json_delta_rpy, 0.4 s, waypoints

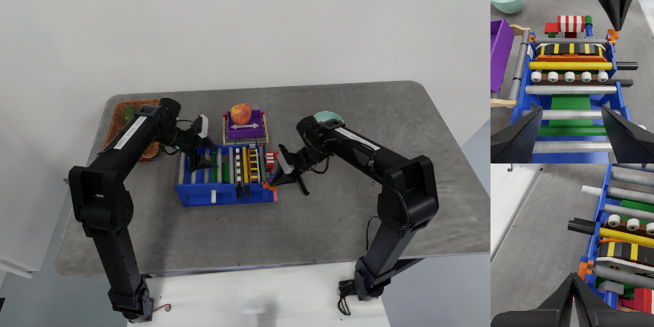R 284 -86 140, -16 68 -72, 97 23 0, 0. L 375 85 172, -2 -71 -71, -100 2 1, 61. Camera -134 23 865, 57 -4 -82, -8 -100 -1

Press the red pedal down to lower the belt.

{"right": {"position": {"x": 0.5, "y": -0.2, "z": -9.0}, "rotation": {"roll": 0.0, "pitch": 0.2, "yaw": 0.0}}, "left": {"position": {"x": 0.0, "y": -0.2, "z": -0.1}, "rotation": {"roll": -0.1, "pitch": 0.1, "yaw": 0.0}, "grip": 0.69}}
